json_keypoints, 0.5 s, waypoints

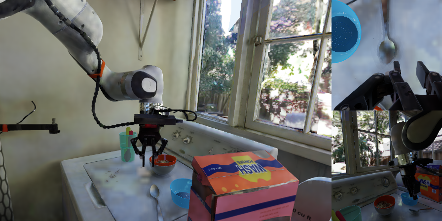R 584 78 119, -8 -18 -98, -91 42 0, 26. Camera 258 -485 422, 56 81 -16, 83 -56 7
{"arm": {"points": [593.8, 98.9, 236.7, 605.5, 67.9, 119.1, 563.4, 87.4, 118.9]}}

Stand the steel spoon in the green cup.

{"arm": {"points": [611.9, 69.0, 169.4, 605.9, 4.3, 65.8, 564.2, 24.6, 66.0]}}
